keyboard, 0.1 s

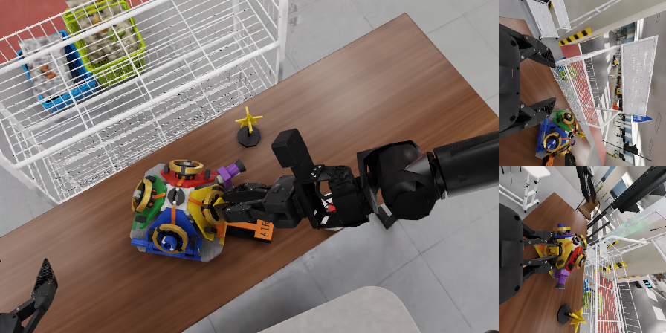R -49 914 276, -81 57 14, 43 42 80, 23. L -375 850 162, 1 43 90, 100 0 -1, 76. Camera 1089, 0 93 36, 100 0 0

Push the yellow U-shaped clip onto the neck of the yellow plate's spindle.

R> d1 f1 s1 x14 L> x1
